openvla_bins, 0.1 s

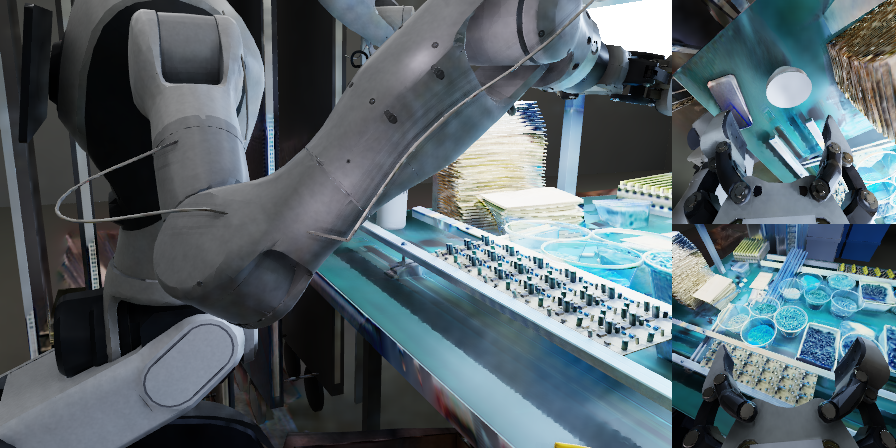R 321 -147 663, 73 9 67, 65 18 -74, 126. L 123 -198 1352, 6 85 52, 98 4 -18, 97. Camera 334, 0 -97 -23

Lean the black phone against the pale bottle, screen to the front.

128 128 128 128 128 128 255 119 125 125 123 127 129 198
